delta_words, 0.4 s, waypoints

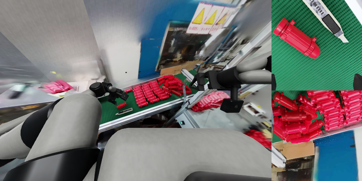R 297 231 256, -4 83 55, -100 -2 -3, 89. L -144 494 370, 11 99 5, -40 9 -91, 70. Base. Camera 661, 0 71 70, 100 0 0

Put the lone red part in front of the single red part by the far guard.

R right 0 L left 6 down 48 away 21 tipnear 2 ccw 31 tipright 3 close 10
